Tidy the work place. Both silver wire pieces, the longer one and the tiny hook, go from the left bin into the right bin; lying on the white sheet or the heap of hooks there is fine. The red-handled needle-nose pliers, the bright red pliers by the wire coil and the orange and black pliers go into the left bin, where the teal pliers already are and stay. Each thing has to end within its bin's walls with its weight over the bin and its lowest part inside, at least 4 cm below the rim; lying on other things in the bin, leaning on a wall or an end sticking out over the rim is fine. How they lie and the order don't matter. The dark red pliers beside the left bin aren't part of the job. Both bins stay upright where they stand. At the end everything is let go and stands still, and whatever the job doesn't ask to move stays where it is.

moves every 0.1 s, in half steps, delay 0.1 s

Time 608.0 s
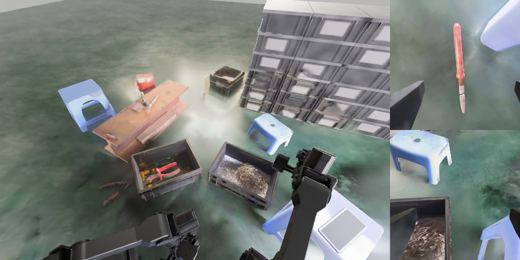C546 R603642337545562564582498443086 L493694272532592475446496416084

L521560495500498500500
L522578494499496502500
L517582490499494502500
L511570491
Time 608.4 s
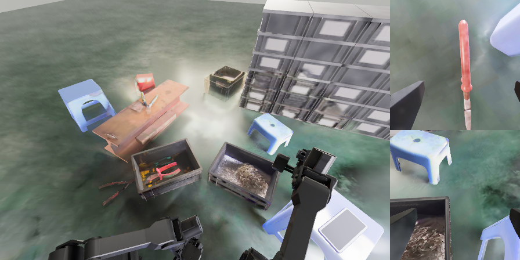C546 R603642337545562564582498443086 L496703271532592475447496415084

L506548492
L502520497
L500504500
hold
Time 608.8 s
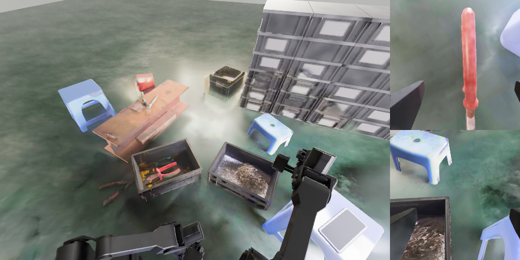C546 R603642337545562564582498443086 L497713270532592476448496415084

hold
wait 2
L500500500498498499460
L500500500500498500460
L498502499500500500460
